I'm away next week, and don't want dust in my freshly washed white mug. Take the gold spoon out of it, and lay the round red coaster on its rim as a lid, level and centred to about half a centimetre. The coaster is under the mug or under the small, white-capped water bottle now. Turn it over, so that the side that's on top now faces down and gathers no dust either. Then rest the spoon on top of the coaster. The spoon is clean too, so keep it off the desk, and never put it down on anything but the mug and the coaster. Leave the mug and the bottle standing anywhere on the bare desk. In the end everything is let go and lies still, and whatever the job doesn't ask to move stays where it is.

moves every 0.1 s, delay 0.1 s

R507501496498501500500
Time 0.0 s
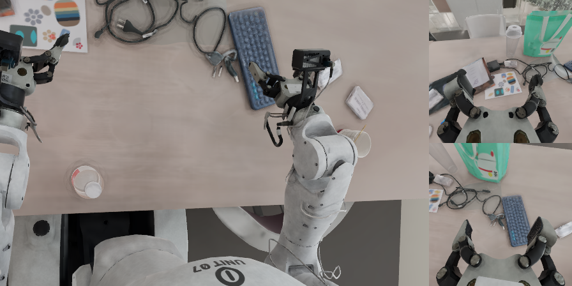C616 R614669288492555583599498511120e626663164 L492660292515522596599497485120e472656154

R514503493496503501500
R525504488494505502500
R531505485492506502500
R533505485492506501500
R533504485492506502500
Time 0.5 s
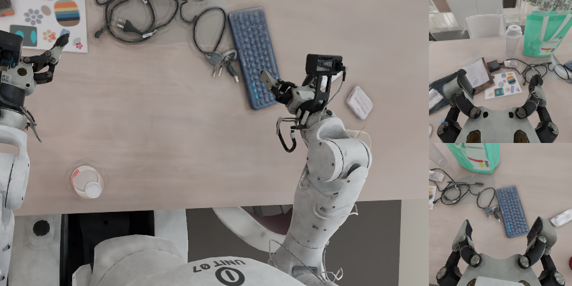C616 R625672282496564577600502503120e629663163 L492660292515522596599497485120e472656154

R534505483492507502500
R535505484492507501500e523492495
R522503489495504501500e525491495
R524504489494504500500
R529506485492505501500
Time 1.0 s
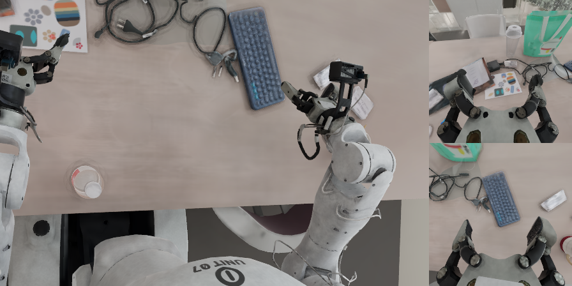C616 R639674274500573568600506494120e637659162 L492660292515522596599497485120e472656154

R535505484492507502500e526487495
R523503490495505501500e529485493
R525505488494504500500
R529506484492505501500
R535506483491506501500e525483495
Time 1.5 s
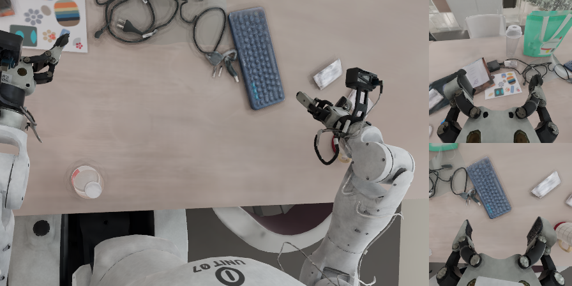C616 R653677267504581558598507483120e647654160 L492660292515522596599497485120e472656154

R522503490494504501500e527480493
R525504488494504500500
R529506484492505502500
R534506483491507502500e522480495
R523503490495505501500e523478493
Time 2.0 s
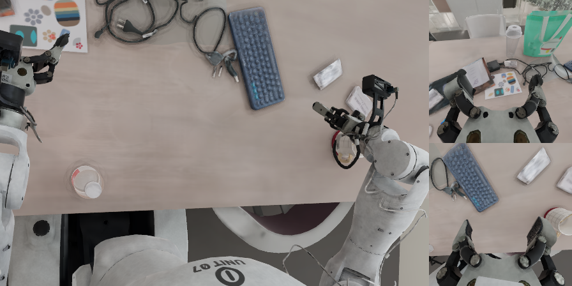C616 R666679260504588546596509473120e656647158 L492660292515522596599497485120e472656154

R525504488494504500500
R529506484492505501500
R534505483491506501500e518478498
R522504489494504501500e519476496
R524504488494504500500
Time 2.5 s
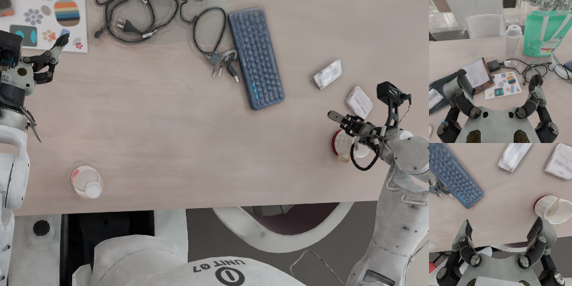C616 R679681253506593536593507465120e664638157 L492660292515522596599497485120e472656154

R528506484492505502500
R534505482491507502500e515477501
R523503489495505501500e515476499
R524503488494504500500
R528506484492505502500
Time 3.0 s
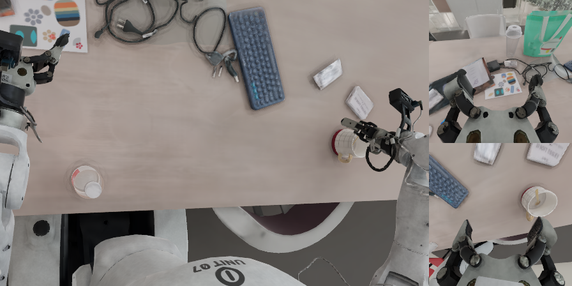C616 R691684246505597524590506456120e671628157 L492660292515522596599497485120e472656154

R533505483491506502500
R522503489494504501500e512476504
R519502491495504501500e512474504
R522504487493504500500
R521504488494504500500
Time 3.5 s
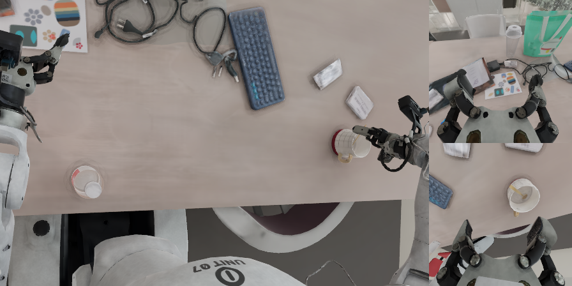C616 R703686239504599511586503448120e676619160 L492660292515522596599497485120e472656154

R516503491496503501500
R513502494497502501500e508478506
R510501495497502501500e508475506
R510502493496501499500
R508502495497501500500
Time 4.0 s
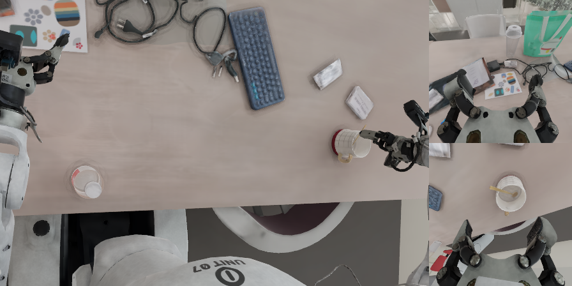C616 R709687236503600506583501445120e679611163 L492660292515522596599497485120e472656154

R507502496498501500500
R507501497499502500500
R506501497499501500500e503486505
R505500498499501500500e504484505
R504501497
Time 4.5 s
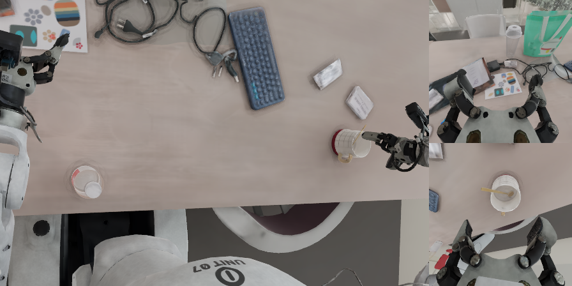C616 R712687234502600503582500443120e680607165 L492660292515522596599497485120e472656154

R502501498
hold
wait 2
R503503502
R507505505
R508513505
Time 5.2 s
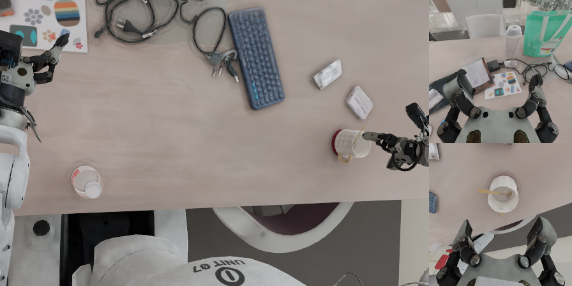C616 R713689235502600503582500443120e680603168 L492660292515522596599497485120e472656154

R508519505499499500500
R506523499
R506523494497500498500
R502519493
R501515495
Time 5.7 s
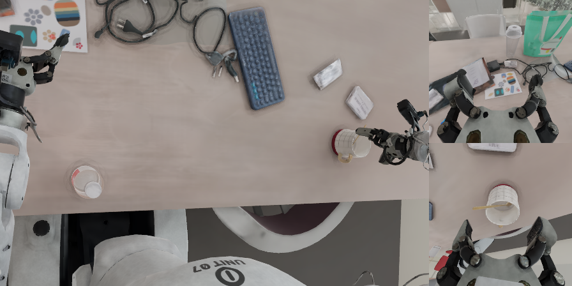C616 R715698237501600503582500443120e681595179 L492660292515522596599497485120e472656154

R501513498
R501511497
R501509498
R500508500
R500505500
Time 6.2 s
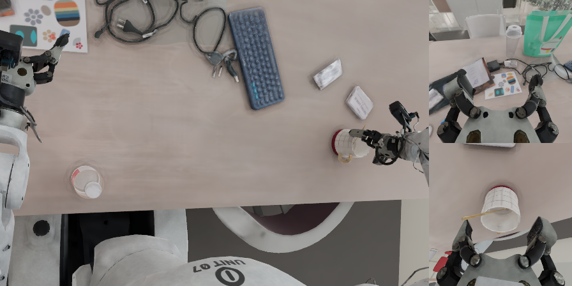C616 R716704236502600502582500443120e680594184 L492660292515522596599497485120e472656154

R500505499
R500506501
R500506501
R500503500500499500460
R500501500500499500460
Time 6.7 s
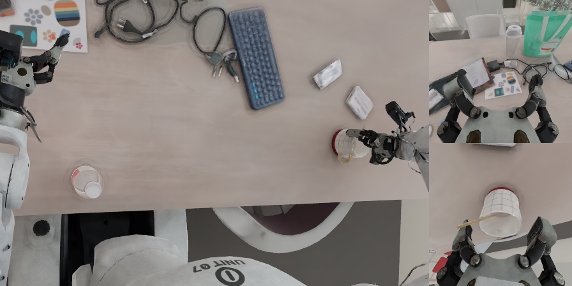C616 R715706236502600502582500443108e680594186 L492660292515522596599497485120e472656154

R500500500500500500460
R501500500500500500460
R501500500500500500460
R501500499500500499460
R501500499500500499460
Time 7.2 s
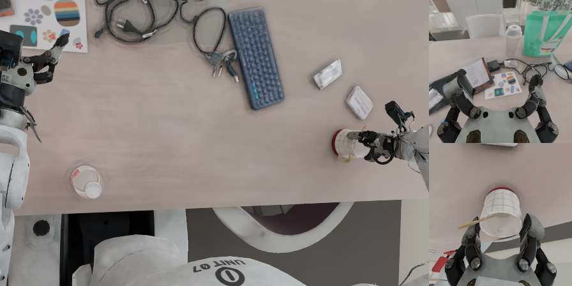C616 R715706236502600502583500444087e680594186 L492660292515522596599497485120e472656154

hold
hold
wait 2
R500497500
R499493500500499500490
R496487503501493501490
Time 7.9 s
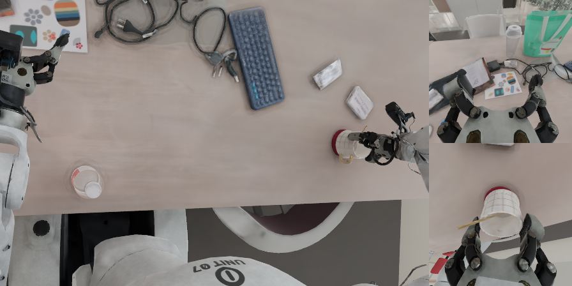C616 R716705235503600501583499444087e680594184 L492660292515522596599497485120e472656154

R494484505501488501490
R489485506501484501490
R486487506502482501490
R479490506502481502490
R473493508502481502490
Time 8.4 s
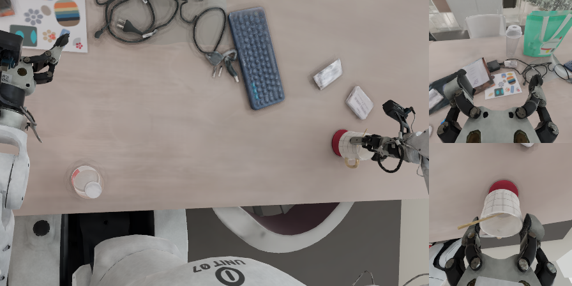C616 R712700235502600501595498468087e681596176 L492660292515522596599497485120e472656154

R469495509502480501490
R469495509502480501490
R469495508502480501490
R470495507502480501490
R469496505501480501490
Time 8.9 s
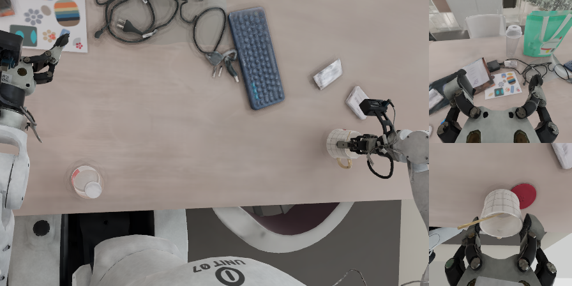C616 R696698237500600503600500508087e680604167 L492660292515522596599497485120e472656154

R470497503500480500490
R471497503500480500490
R471497503500480501490
R470497503501480501490
R469497504501480500490
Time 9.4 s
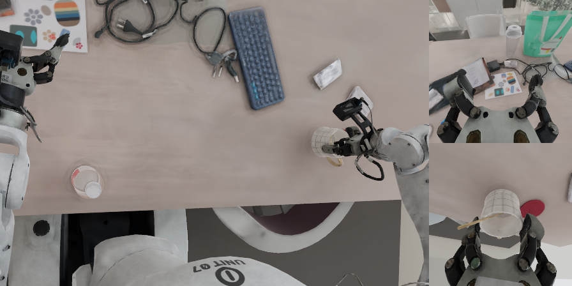C616 R682697238499600502590500543087e680605166 L492660292515522596599497485120e472656154

R467498504501480500490
R467499503500479500490
R467500503500479500490
R467499503500479500490
R467499502500479500490
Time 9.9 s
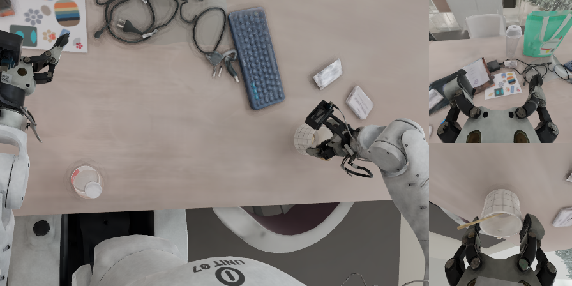C616 R665697240497600502569500573087e681601171 L492660292515522596599497485120e472656154

R468499502500479500490
R467500501500480500490
R467500501500480499490
R467500501499479499490
R468500502499479500490
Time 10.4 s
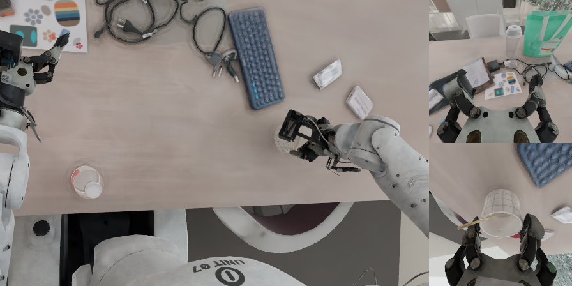C616 R649697241497600501538500592087e680591183 L492660292515522596599497485120e472656154

R468500503500479500490
R467500503500479500490
R466500503500479500490
R467500503500479500490
R467500503500479500490
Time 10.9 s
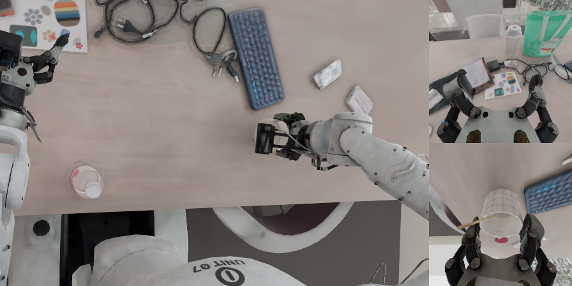C616 R633697244497600500502500600087e675584199 L492660292515522596599497485120e472656154

R467500504500479500490
R466500504500479500490
R466500503500479500490
R466500503500479500490
R466500503500479500490
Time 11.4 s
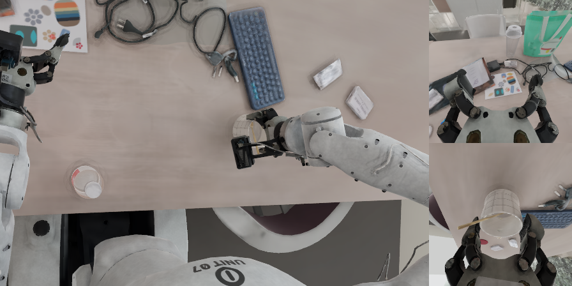C616 R617698246497600499466500594087e666581213 L492660292515522596599497485120e472656154

R468501504500479501490
R470501505500479501490
R474502505500480500490
R475502505500480500490
R476503505500480500490
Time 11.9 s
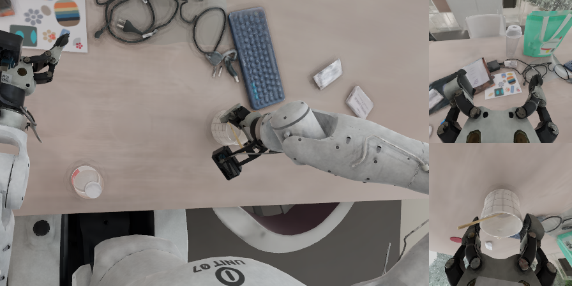C616 R604699248498600498433500575087e656581224 L492660292515522596599497485120e472656154

R476503505500480500490e472492519
R477503504500480500490e470489519
R481502505501480500490
R489501504500488500490
R492505502500488500490e481494509
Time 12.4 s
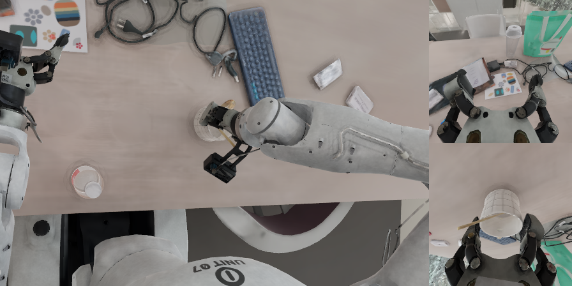C616 R594700250498600497413500550087e645579231 L492660292515522596599497485120e472656154

R491507502500484500490e477493510
R495504502500489499490
R496504502501493500490
R497506501501493500490
R497507499500493500490e487498505
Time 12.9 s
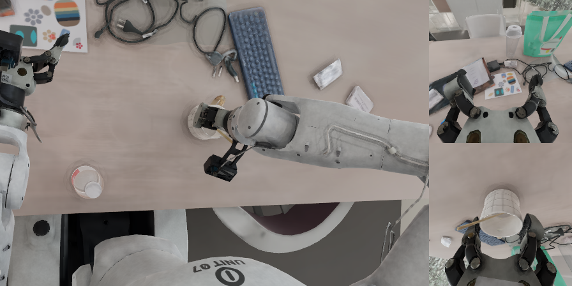C616 R592704251499600497405500532087e638577234 L492660292515522596599497485120e472656154

R497506500500494500490e486497505
R499505501500496500490
R499506502500498500490
R499504500
R498502499
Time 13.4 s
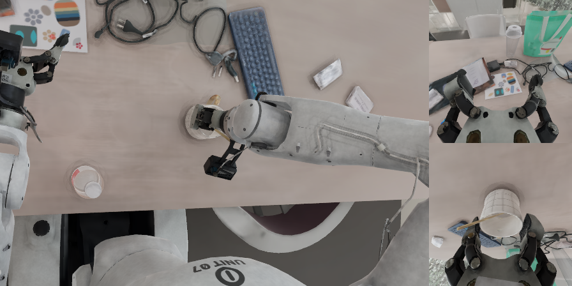C616 R592706251499600497404500526087e635578236 L492660292515522596599497485120e472656154

R498500499
R498500499
R498500500
R498500500
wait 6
R500500500500499500533
R500500500500500500533
